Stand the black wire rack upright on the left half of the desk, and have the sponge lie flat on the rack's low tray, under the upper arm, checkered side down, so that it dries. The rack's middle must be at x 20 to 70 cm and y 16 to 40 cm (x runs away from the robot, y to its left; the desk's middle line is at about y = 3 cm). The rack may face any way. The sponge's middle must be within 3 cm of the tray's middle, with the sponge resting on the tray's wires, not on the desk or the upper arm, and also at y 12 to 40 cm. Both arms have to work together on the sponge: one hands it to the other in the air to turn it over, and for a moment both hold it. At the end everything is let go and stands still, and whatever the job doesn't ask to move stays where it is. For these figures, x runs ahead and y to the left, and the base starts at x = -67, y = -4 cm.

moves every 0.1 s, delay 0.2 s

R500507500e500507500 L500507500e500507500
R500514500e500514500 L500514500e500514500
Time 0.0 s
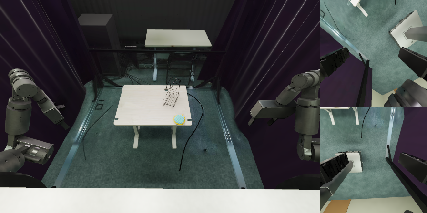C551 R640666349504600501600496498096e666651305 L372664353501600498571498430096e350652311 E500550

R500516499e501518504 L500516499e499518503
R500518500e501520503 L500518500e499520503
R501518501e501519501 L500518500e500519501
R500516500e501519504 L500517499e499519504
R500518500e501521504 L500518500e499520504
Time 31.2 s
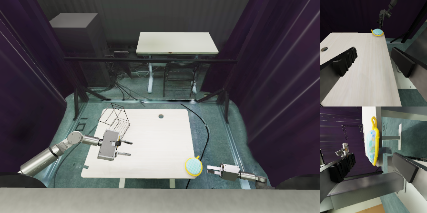C551 R585755316406524525523597493070e649672251 L460711334587550498498500400066e346666270 E500550

R477502504
R473502506
R471501507
R477501504
R484501503
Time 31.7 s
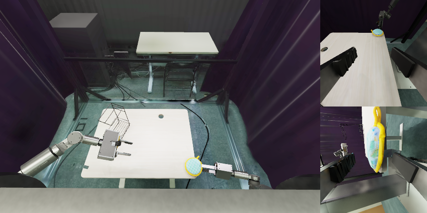C551 R573756319406524526523597494070e644673252 L460711334587550498498500400066e346666270 E500550

R492500502
hold
R500501499500500499460
R500501500500500499460
R500500500500500500469
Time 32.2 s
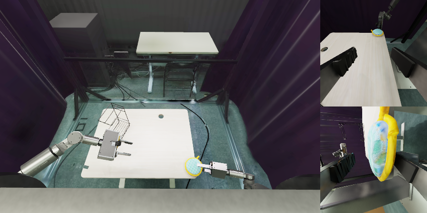C551 R569756319406524526524597494044e641673253 L460711334587550498498500400066e346666270 E500550

R500500500500500500480
R500501500500500500492
R500501500500500500492
R499500500501500500492
hold
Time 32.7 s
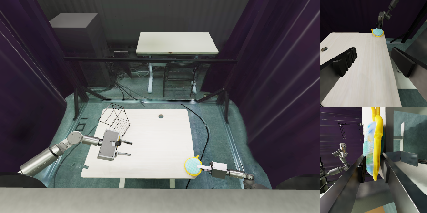C551 R569756319406524525523597494022e641673252 L460711334587550498498500400066e346666270 E500550

R498496500
R497491501502499500490
R483474502510495497490
R469460504516492496490
R456454504523488495490
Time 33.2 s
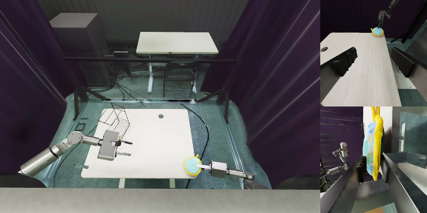C551 R565750321406525524526597502022e642673250 L460711334587550498498500400066e346666270 E500550

R446452508530486493490
R442454508531485493490
R441457509531484493490
R441472510532484493490
R442488510531485494490
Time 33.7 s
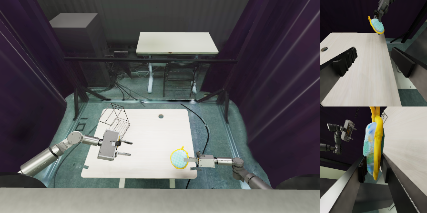C551 R537725325405528512530576558021e639673249 L460711334587550498498500400066e346666270 E500550

R441494511531485494490
R440498511531485493490
R441498510530485493490
R444497510529485494490
R458498507521489495490
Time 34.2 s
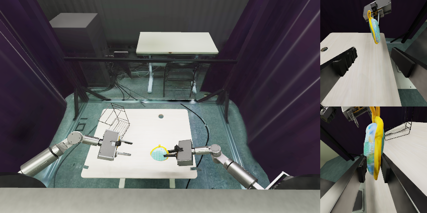C551 R505722331407538504514524596021e623674264 L460711334587550498498500400066e346666270 E500550

R471498505514493497490
R485500502507496499490
R496500500
hold
hold
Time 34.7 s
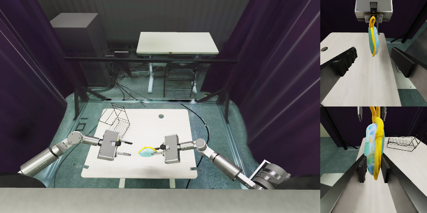C551 R491722334409542502503500600021e612672272 L460711334587550498498500400066e347666270 E500550

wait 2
L503502500
L506503500
L516507499
L526511500499499500500
L532512500498498500500
L534512499
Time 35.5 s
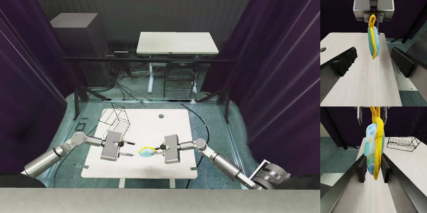C551 R491722334409542502502500600021e612672272 L467714334587550499499499400066e352668271 E500550

L524509499
L515505499499499500500
L507503500
L502501500
L501501500500500500494
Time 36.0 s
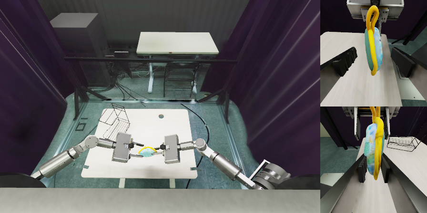C551 R491722334409542502502500600021e612672272 L478718333587550499501497400066e361670272 E500550

L501501500500500500494
L500500500500500500488
L500500500500500500488
L500501500500500500488
L500501500500500500488
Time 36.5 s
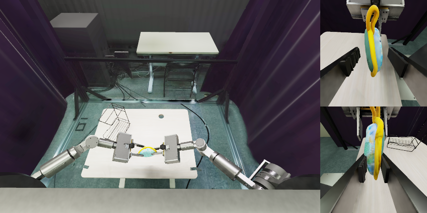C551 R491722334409542502502500600021e612672272 L478718333587550499501497400050e361670272 E500550

L500500500500500500488
L500500500500500500488
L500500500500500500488
L500500500500500500488
L500501500500500500489
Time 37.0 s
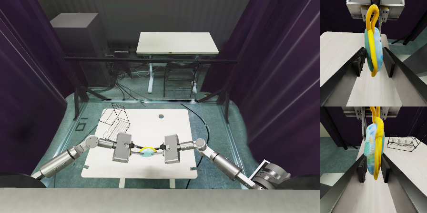C551 R491722334409542502502500600021e612672272 L478718333587550500501497400026e361670272 E500550

L500501500500500500494
L500500500500500500495
L500500500500500500495
R500500500501500500540 L500500500500500500495
R500500500501500500540 L500500500500500500505
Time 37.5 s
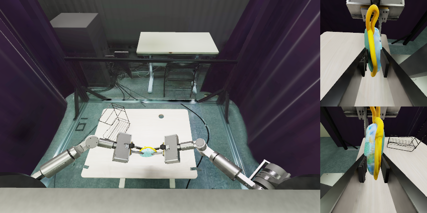C551 R491722334409542502502500600021e612672272 L478718333587550499501497400020e361670272 E500550

R500501500500500500522
R500501500500500500505
hold
hold
hold
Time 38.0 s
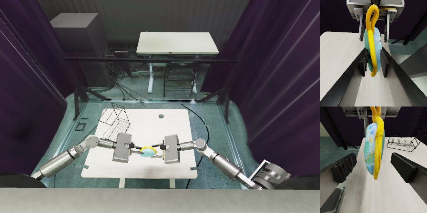C551 R491722334409542502502499600065e613672272 L478718333587550499501497400020e361670271 E500550

hold
R504498500
R509496500
R524490500 L493502503504499502500
R538484500 L486504507508498504500
R543483500 L469508514516496509500
R544482500 L453511521524495514500
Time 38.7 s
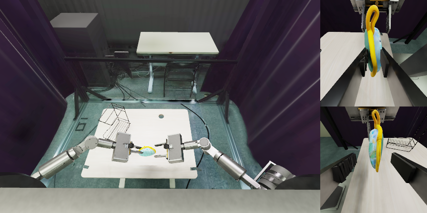C551 R501717333409542502502499600065e620673270 L475719335585553504503504400020e358670268 E500550

R534488500 L445513521527494516500
R522493501 L442513524529493517500
R511496501 L441513524529492517500
R503500500 L441513524530492517500
L443515526529493517500
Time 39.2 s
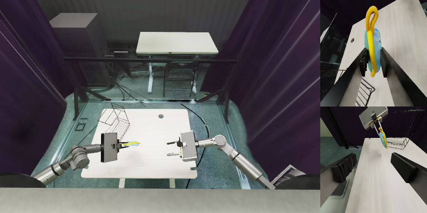C551 R516710333409542502502499600065e633674267 L445724351563561548506558419019e353669250 E500550

L445516529528493517500
L454517539526493516500
L464519548524493514500
L483516547515495508500
L499515542507497504500
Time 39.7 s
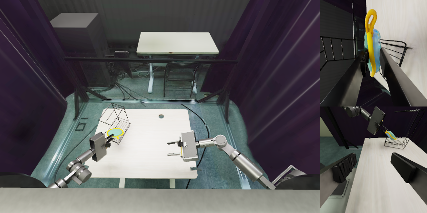C551 R516710333409542502502499600065e634674267 L417732373538539584489592463018e368671236 E500550

L503513530504499502500
L505515517
L503515508
L501514503
L500509501
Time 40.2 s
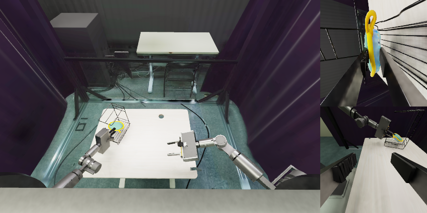C551 R516710333409542502502499600065e634674267 L418740386535534587488594468018e381674249 E500550

L500504500
hold
hold
hold
hold
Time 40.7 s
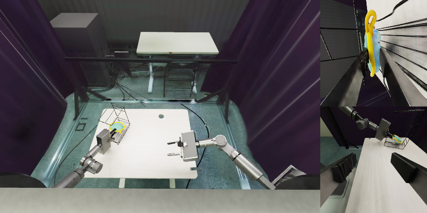C551 R516710333409542502502499600065e634674267 L418743386535535587488594468018e382674251 E500550

L500500500500500500530
L500500500500500500530
L500500500500500500507
hold
hold
hold
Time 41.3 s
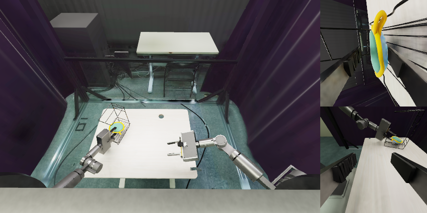C551 R516710333409542502502499600065e634674267 L418743386535534587488594468048e382674250 E500550

L497500494
L495499487
L489497470
L483495455
L481495450
L481495450
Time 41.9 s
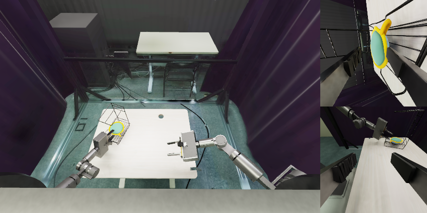C551 R516710333409542502502499600065e634674267 L413741374535534587488594468048e378672240 E500550

L486497462
L491499475
L495500489
L499501497
hold
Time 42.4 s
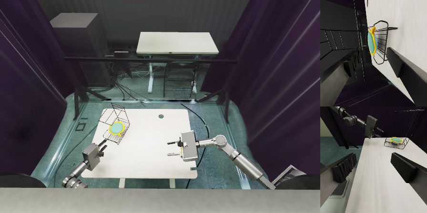C551 R516710333409542502502499600065e634674267 L407739357535535587488594468048e372668224 E500550

hold
hold
hold
hold
hold
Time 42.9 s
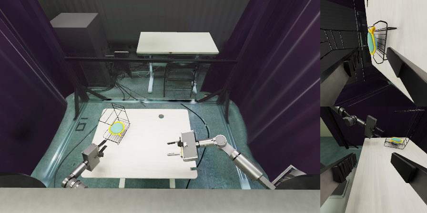C551 R516710333409542502502499600065e634674267 L407739357535534587488594468048e371668223 E500550

hold
hold
hold
hold
hold
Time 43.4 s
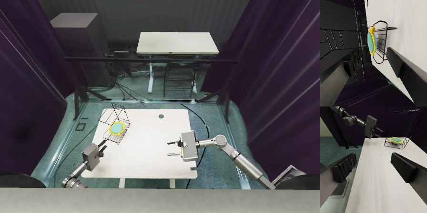C551 R516710333409542502502499600065e634674267 L407739357535535587488594468048e371668223 E500550

hold
hold
hold
hold
hold
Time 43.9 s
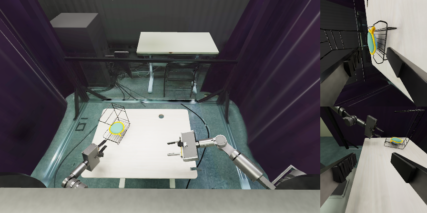C551 R516710333409542502502499600065e634674267 L407739357535535587488594468048e371668223 E500550

done
